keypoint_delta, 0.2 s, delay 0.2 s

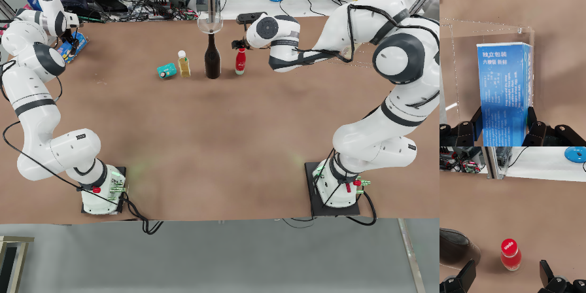R 115 912 864, -10 82 56, 98 0 18, 85. L -851 1105 1058, -27 96 12, 85 29 -43, 57. Camera 1158, 0 93 37, 100 1 0

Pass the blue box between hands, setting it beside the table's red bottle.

R500500500504500501495500499 L502490503467487521536510486
